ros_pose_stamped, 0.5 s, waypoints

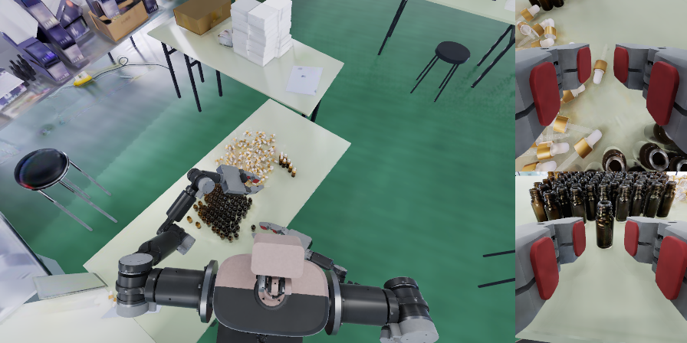R 331 56 35, 44 84 -32, 88 -47 -3, 49. L 574 67 61, 33 -64 -70, -92 -39 -8, 31. Camera -89 38 1300, 51 3 -86, 8 -100 1
right_pose: {position: {x: 0.3311, y: 0.0563, z: 0.0350}, orientation: {x: -0.701, y: -0.411, z: -0.493, w: 0.310}}
right_gripper: {position: 0.0493}
left_pose: {position: {x: 0.5737, y: 0.0673, z: 0.0610}, orientation: {x: 0.760, y: -0.519, z: 0.344, w: 0.184}}
left_gripper: {position: 0.0310}

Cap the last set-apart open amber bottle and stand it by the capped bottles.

right_pose: {position: {x: 0.3411, y: 0.0764, z: 0.0247}, orientation: {x: -0.702, y: -0.411, z: -0.493, w: 0.309}}
right_gripper: {position: 0.0489}
left_pose: {position: {x: 0.5759, y: 0.0605, z: 0.0294}, orientation: {x: 0.754, y: -0.530, z: 0.340, w: 0.189}}
left_gripper: {position: 0.0281}
